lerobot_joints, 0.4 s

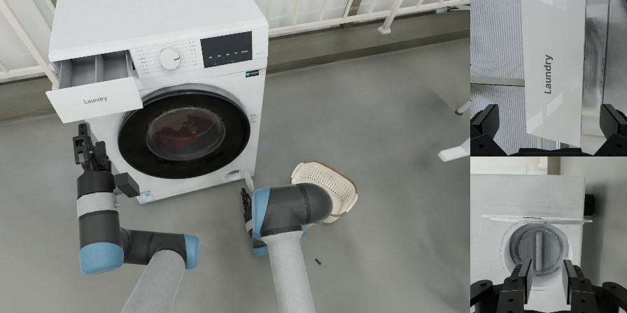R joints -188 -14 95 -80 83 -90, 736 -189 81, 100 -2 -1, -1 1 -100, 27. L joints -201 -77 117 -232 -70 95, 639 232 782, 98 -2 21, 21 0 -98, 85. Camera 155 31 1273, 55 -17 -82, -29 -96 0
{"right_j1.pos": -188.3, "right_j2.pos": -13.7, "right_j3.pos": 94.6, "right_j4.pos": -80.2, "right_j5.pos": 82.9, "right_j6.pos": -89.7, "right_grip.pos": 32, "left_j1.pos": -201.5, "left_j2.pos": -77.5, "left_j3.pos": 116.7, "left_j4.pos": -231.9, "left_j5.pos": -70.4, "left_j6.pos": 94.5, "left_grip.pos": 100}

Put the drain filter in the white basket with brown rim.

{"right_j1.pos": -186.1, "right_j2.pos": -13.5, "right_j3.pos": 93.6, "right_j4.pos": -79.5, "right_j5.pos": 85.1, "right_j6.pos": -89.7, "right_grip.pos": 32, "left_j1.pos": -201.5, "left_j2.pos": -77.5, "left_j3.pos": 116.7, "left_j4.pos": -231.9, "left_j5.pos": -70.4, "left_j6.pos": 94.5, "left_grip.pos": 100}
